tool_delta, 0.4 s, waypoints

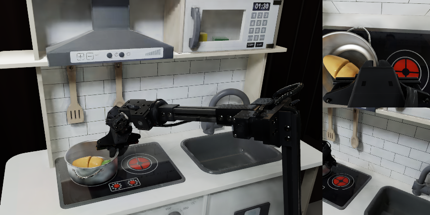R -97 364 602, -25 84 47, 90 3 43, 8. Camera 410, 1 38 92, 100 -3 0

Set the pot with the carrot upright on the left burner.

R497500505499499500522
